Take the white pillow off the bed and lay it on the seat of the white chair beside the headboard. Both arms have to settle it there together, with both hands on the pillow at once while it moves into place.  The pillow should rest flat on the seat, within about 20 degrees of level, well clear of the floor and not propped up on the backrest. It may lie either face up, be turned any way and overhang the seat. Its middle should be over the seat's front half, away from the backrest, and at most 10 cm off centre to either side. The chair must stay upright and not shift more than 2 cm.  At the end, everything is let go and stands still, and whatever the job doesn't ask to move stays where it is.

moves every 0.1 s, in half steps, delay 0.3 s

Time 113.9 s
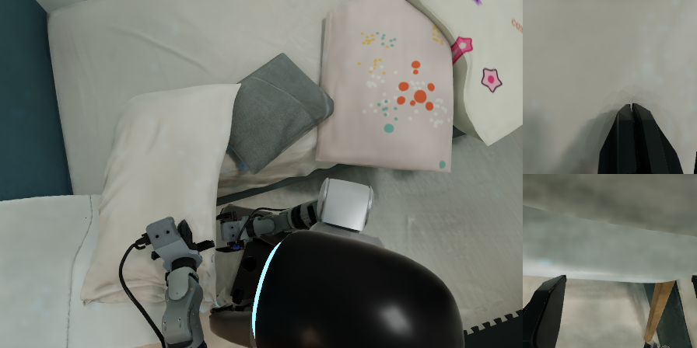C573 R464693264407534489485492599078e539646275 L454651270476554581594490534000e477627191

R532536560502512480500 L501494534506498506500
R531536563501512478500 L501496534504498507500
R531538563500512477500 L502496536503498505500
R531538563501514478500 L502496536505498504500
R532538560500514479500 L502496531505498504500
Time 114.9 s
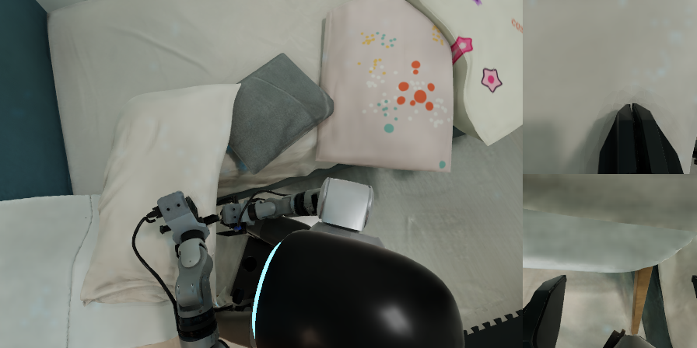C573 R466692275408536488485493599078e542645280 L455652284472549582593494536000e477629203

R530536561500514479500 L503494529503500505500
R531534558501514481500 L503494526503500505500
R530534557501512481500 L502494524
R530534552501512481500 L504494523
R529534555501514481500 L503492521505500504500
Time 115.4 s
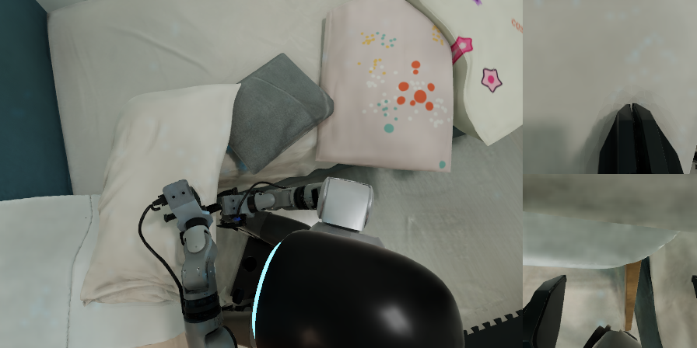C573 R466692280408538488485493599078e542644283 L456653290469547583593496537000e478630209

R531534554501514481500 L505492520505500504500
R530534552501514481500 L504492519
R530534552501514481500 L505492518
R530534552501514481500 L505492518
R529534550501514481500 L505492518
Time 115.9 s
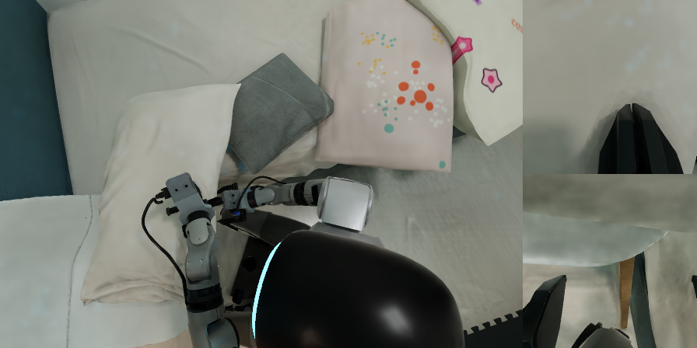C573 R466691283409539488484494599078e542643284 L456653294468546583593497537000e479630212

R529534550501516481500 L504492516
R531534549501516481500 L503492514504500502500
R531534549501514481500 L504490516
R528532549500514484500 L504490516506500503500
R530532548500514484500 L506490515
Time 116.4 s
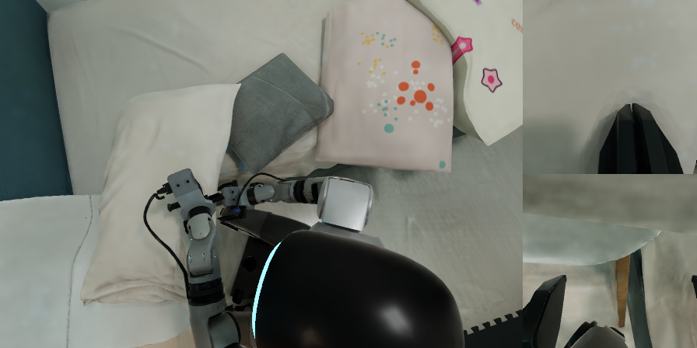C573 R466691285409539488484494599078e541643285 L456653296468546583593498538000e479629214

R531532549500514484500 L506492515
R530530548499514482500 L506494515
R529532550501516481500 L506494515
R529530550501516481500 L507492517
R530532548502514483500 L506490515
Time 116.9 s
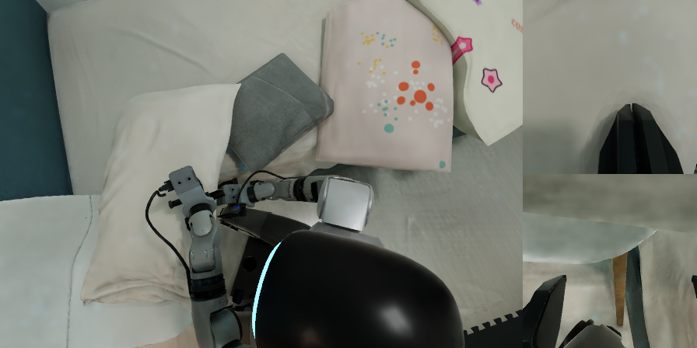C573 R466691287409540488484494599078e541643286 L456653298466545583592498539000e480629216

R529530546500514484500 L507490512
R529532543500514484500 L508490509
R529530543500514484500 L508490509
R529530543500514484500 L507490508
R528530541500514484500 L507490508
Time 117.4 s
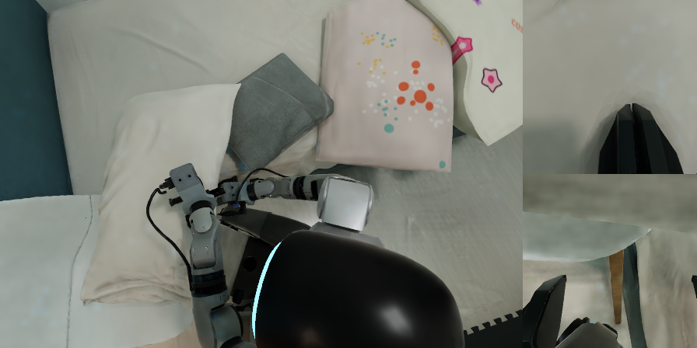C573 R466691288409540488484494599078e541643287 L456654299466545583592498539000e480629217

R522526531499512487500 L506492506
R515518519499508491500 L505494504
R510510510501504495500 L502494503
R505504504 L501496502
hold
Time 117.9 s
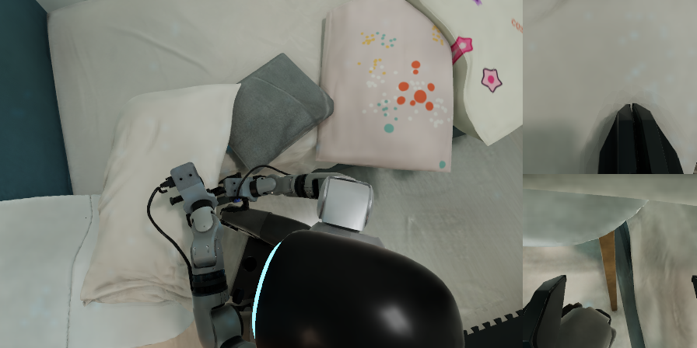C573 R468694292411545492489495599078e542642287 L457653300466544583592498538000e480629218

hold
hold
hold
R499498503
R499498505500500500500
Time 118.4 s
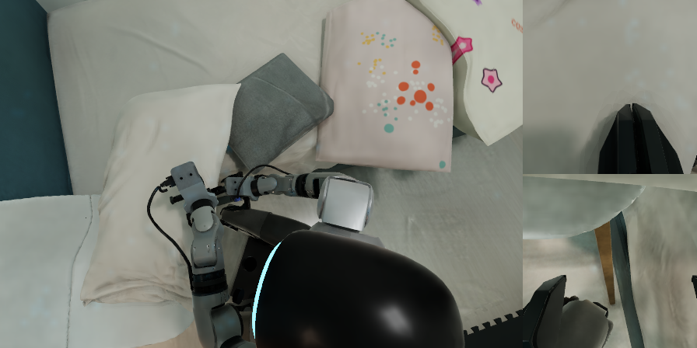C573 R469695293412547494490495599078e542642287 L457652300467543584592498538000e480629218

R497498506
R496498509499504503500
R496498509 L500502500
R496496509
R494494506
R495494507
R493496508
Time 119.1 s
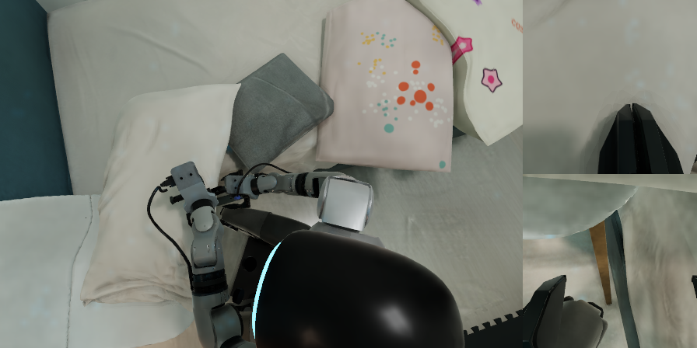C573 R469695295412547495491494599078e542642288 L457652300467543584593498538000e480629218

R494496510500504500500
R494496510 L498502501
R494496510
R494496510
R496496509 L500500500
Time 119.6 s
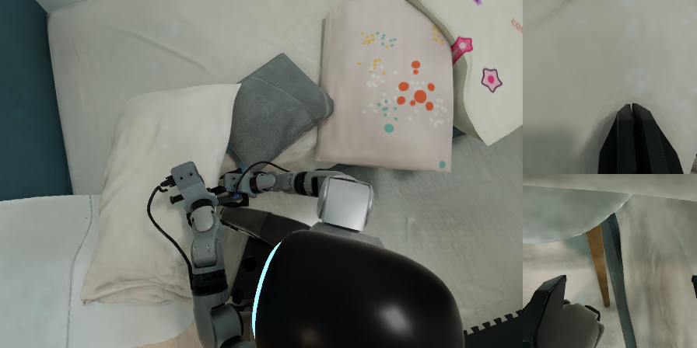C573 R468694296412547495492494599078e541642288 L457652300467543584593498538000e480629218

R497498511498504501500
R497496511
R495496512 L501500502
R493496508 L501502502
R494496510501502502500
